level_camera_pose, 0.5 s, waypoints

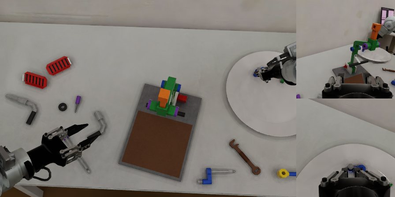R 373 1060 587, -22 86 45, 89 -1 46, 16. L -152 871 305, 73 38 58, 66 -16 -73, 45. Camera 1092, 0 91 42, 100 0 0
R593765397478586545589499546016 L462718326573538558566484427045

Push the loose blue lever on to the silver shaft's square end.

R594754397478586546589499545000 L462718326573538558566484427046
